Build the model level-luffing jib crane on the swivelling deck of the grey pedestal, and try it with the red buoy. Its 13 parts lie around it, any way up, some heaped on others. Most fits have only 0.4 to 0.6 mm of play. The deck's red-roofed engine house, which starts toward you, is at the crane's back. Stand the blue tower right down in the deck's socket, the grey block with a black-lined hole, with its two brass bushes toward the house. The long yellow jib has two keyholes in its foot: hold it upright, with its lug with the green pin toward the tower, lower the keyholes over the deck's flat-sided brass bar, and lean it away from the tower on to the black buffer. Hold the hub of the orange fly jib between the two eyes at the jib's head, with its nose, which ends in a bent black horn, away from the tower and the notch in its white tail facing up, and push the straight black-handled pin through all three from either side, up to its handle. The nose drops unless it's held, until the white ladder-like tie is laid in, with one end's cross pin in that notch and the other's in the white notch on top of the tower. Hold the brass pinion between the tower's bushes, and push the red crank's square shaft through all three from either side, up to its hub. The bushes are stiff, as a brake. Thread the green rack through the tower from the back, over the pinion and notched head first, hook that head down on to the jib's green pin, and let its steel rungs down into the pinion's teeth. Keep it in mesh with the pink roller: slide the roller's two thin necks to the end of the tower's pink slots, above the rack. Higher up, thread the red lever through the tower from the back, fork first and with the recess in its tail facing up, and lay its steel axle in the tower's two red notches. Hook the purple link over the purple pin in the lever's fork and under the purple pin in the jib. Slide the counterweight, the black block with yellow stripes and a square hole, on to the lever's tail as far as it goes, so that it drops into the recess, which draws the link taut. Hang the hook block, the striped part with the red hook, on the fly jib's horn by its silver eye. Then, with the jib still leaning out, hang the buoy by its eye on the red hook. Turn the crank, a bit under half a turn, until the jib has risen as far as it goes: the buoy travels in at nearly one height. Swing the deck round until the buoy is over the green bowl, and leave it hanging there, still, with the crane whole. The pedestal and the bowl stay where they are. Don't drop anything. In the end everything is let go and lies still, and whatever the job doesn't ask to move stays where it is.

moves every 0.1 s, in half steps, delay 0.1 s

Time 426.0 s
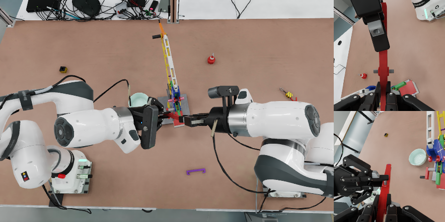C568 R503658308427563526568564536017e658607251 L492667317567565535487557419012e339603268

R500502494 L506492494
R500502494 L506492494
R500502494 L506492494
R500502494 L506492494
R500502494 L506492494
R500502494 L506492494
R500502494 L506492494
R500502494 L506492494
R500502494 L506492494
R500502494 L506492494
R500502494 L506492494
R500502494 L506492494
R500502494 L502496498500500498490
R500502494 L500500500500500500490
R500502494 L500500500500500500514
R500502494 L500498500500500500513
R500502494 L500498500500500500513
R500502496 L498500500
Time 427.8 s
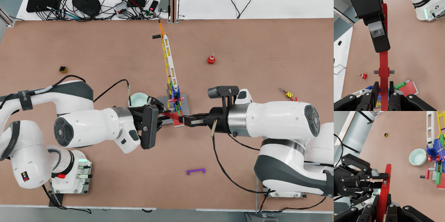C568 R503658308427564526568564536017e658607251 L493667317567565535487557419024e339603268

L492496498
R504498498 L484492496
R504496498 L472482491
R506496500 L462474485
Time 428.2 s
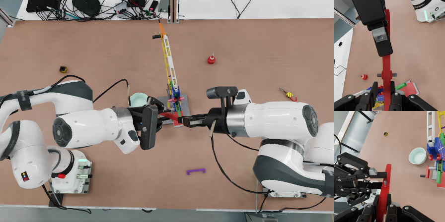C568 R503658308427564525568564535017e657606252 L492665316568565535487557419025e338604268

R506496500 L449466481
R506498502 L441460478
R506498502 L451474483
R506498502 L464490491
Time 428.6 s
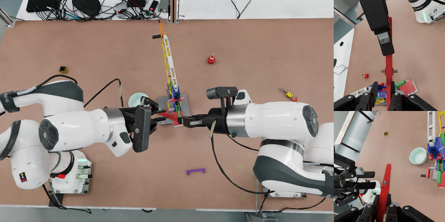C568 R502658307427564525568564535017e658606252 L488659314568565536488558419025e331607267

R506498502 L478508499
R506498502 L486520502
R506498500 L490522502
R506500500 L492520502
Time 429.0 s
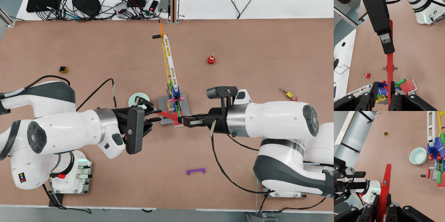C568 R503658308427564525568564535017e658606252 L485657313568564536488558419025e326609267

R506500500 L494514502
R506500500 L496508502
R506500500
R506500500
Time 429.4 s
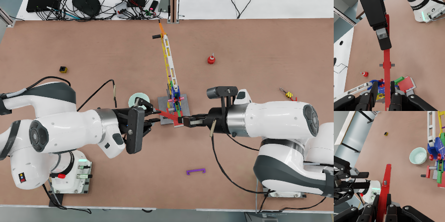C568 R503658308427564525568564535017e658606252 L484659313567565535487557419025e326609267

R506502500
R504504500
R504504500
hold
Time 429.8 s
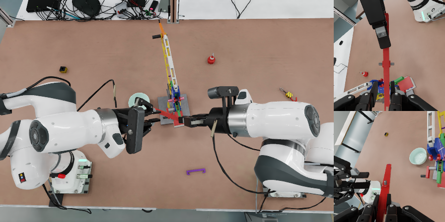C568 R503658308427563525568564535017e658607251 L484659313567565535487557419025e326609267

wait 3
R498500496 L498498504498498500500
R496500492500498496490 L496496506496496500500
R489504470500490488490 L489492524486484498500
R485506450499482478490 L481488541476472495500
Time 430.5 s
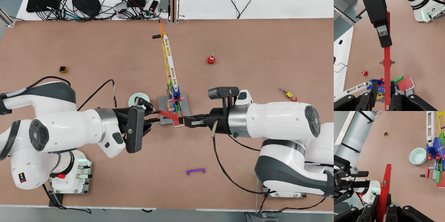C568 R503658307427564525568564535017e659607251 L484659313566566535488556418025e326609267

R482518421503468460490 L470480563460454491500
R481526401508460446490 L460474579448440490500
R491548400516454431490 L452474581438432488500
R495566406522450423490 L448474578434428486500
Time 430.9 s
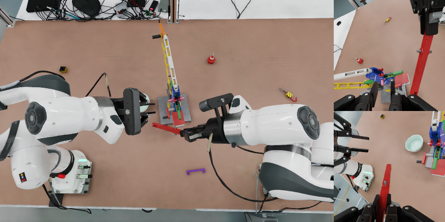C568 R505662295438577516573550546017e658606252 L478659321561572533507537407025e325610266

R504584428528450419490 L448482566429428484500
R506592446530450417490 L450488556427428484500
R511588472536454419490 L451496541425430482500
R516580490540454419490 L455500533423432482500
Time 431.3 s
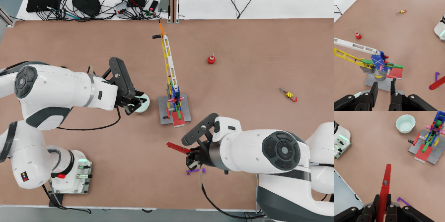C568 R511673281468593518572511568017e652604253 L470657330556579525541500409025e324611265

R516562510546458421490 L459502525421432482500
R515548522548460423490 L461504521421432480500
R507530532554464426490 L466502517419434480500
R499518540558468428490 L470502513419436480500
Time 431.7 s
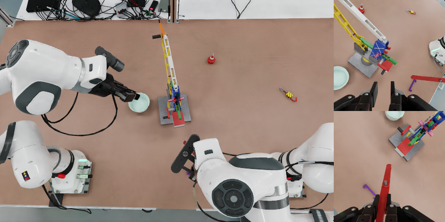C568 R520683281500592540553466578017e638600257 L464658332559580509564461434025e322612264

R485506542562472434490 L474500511421438480500
R471500543566478440490 L476500509423440482500
R453506535569482450490 L480498509436450486500
R439516528571486460490 L482496507448458488500
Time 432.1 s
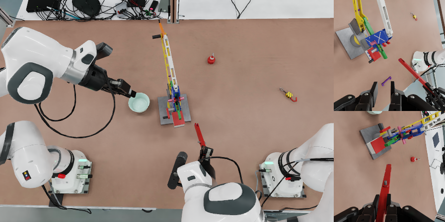C568 R524682288519565574522424561017e620599264 L461657332567574494571434474025e321613264

R428548516567484470490 L486498508466470493500
R424576506565484478490 L488500508478478497500
R430598500558482484490e292612556 L490504510488484500500
R440604500552480490490 L492504512492488502500
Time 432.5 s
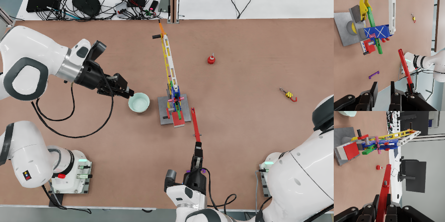C568 R519684292518527594503404527017e594605276 L460656331571569489569428494025e319615264

R450588505540484495490 L492506512496488502500
R458568513530486497490 L492506514496490504500
R469542519518492499490 L494506512498492502500
R475524523510496502490 L496504508500494502500
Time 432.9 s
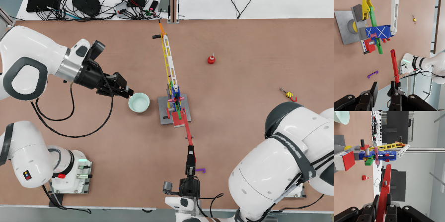C568 R514696293509506599497400506017e576616278 L459656332572569489569428498025e319615263

R481514519 L498504504
R482510513
R484510508
R486512506
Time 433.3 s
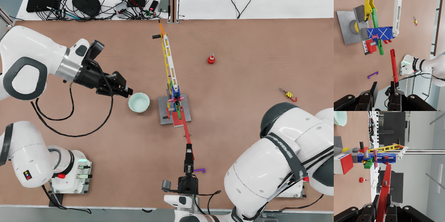C568 R512696295509503600497400503017e574618279 L459657332571569490570428500025e320615263

R486512506
R486512506
R490514506
R494514504 L500500504
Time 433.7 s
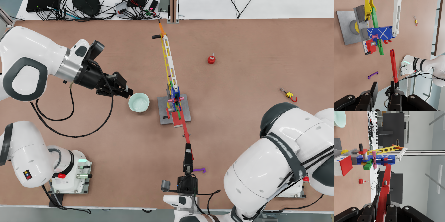C568 R511696295507502600498400502017e574618279 L459657332571569490570428500025e320615262

R496514504 L500500504
R496510500
R498504498
R498498496
